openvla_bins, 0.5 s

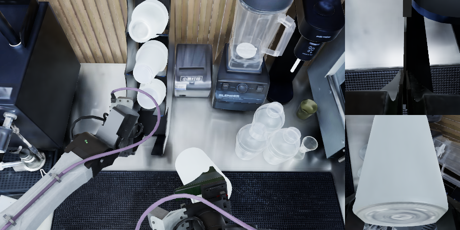R 83 156 634, -19 -39 90, -14 -90 -42, 75. L -138 83 848, 6 -16 99, 100 6 -5, 3. Camera 948, -2 -45 -89

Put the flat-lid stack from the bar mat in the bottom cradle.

128 128 128 128 128 128 104 144 141 121 129 125 120 0
